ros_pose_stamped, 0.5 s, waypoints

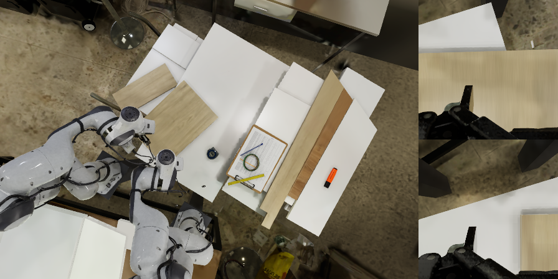R 200 -7 131, -30 8 -95, 26 97 0, 88. L 290 194 176, -26 8 -96, 27 96 1, 88. Camera 412 -169 1309, 5 3 -100, 52 -85 0
right_pose: {position: {x: 0.1999, y: -0.0074, z: 0.1314}, orientation: {x: -0.130, y: -0.979, z: -0.020, w: 0.158}}
right_gripper: {position: 0.0878}
left_pose: {position: {x: 0.2896, y: 0.1941, z: 0.1759}, orientation: {x: -0.133, y: -0.982, z: -0.021, w: 0.136}}
left_gripper: {position: 0.0878}

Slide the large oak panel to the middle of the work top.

right_pose: {position: {x: 0.1959, y: 0.0036, z: 0.1203}, orientation: {x: -0.133, y: -0.976, z: -0.021, w: 0.173}}
left_pose: {position: {x: 0.2886, y: 0.1897, z: 0.1689}, orientation: {x: -0.133, y: -0.980, z: -0.021, w: 0.148}}
